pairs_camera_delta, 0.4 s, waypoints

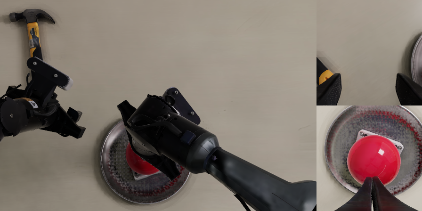R -21 79 774, -6 25 97, 59 79 -17, 0. L -194 5 810, 24 -8 97, 85 49 -17, 62. Camera 877, 0 -32 -95

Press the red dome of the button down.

R: position x=-1 y=-2 z=+3 rotation rx=+0.4 ry=+0.1 rz=-0.1 | L: position x=-41 y=-59 z=+20 rotation rx=+1.2 ry=-6.0 rz=-18.0 grip=-1
